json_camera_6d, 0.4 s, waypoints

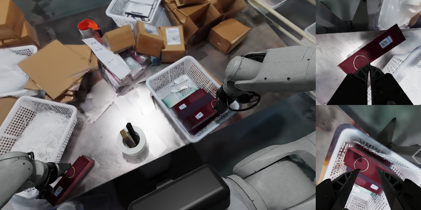R 270 2 712, 0 39 92, -42 84 -35, 49. L -392 287 658, 0 39 92, -93 33 -14, 1. Camera 808, 0 -39 -92
{"right": {"position": [0.270, 0.002, 0.712], "rotation": [0.907, 0.387, -0.164, -0.420, 0.837, -0.351], "gripper": 0.049}, "left": {"position": [-0.392, 0.287, 0.658], "rotation": [0.361, 0.859, -0.362, -0.932, 0.334, -0.137], "gripper": 0.001}}

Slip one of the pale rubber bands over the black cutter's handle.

{"right": {"position": [0.270, 0.002, 0.712], "rotation": [0.907, 0.387, -0.164, -0.421, 0.837, -0.351], "gripper": 0.050}, "left": {"position": [-0.379, 0.210, 0.652], "rotation": [0.417, 0.839, -0.350, -0.909, 0.386, -0.157], "gripper": 0.000}}
